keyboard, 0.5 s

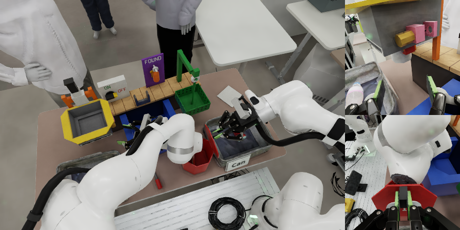R 171 733 338, -81 53 -26, -31 0 95, 15. L -221 806 373, -98 9 15, 15 3 99, 72. Camera 988, 0 86 50, 100 0 0

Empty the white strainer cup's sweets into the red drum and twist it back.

R> x15 L> a6 r1 w2 i2 q1 j2
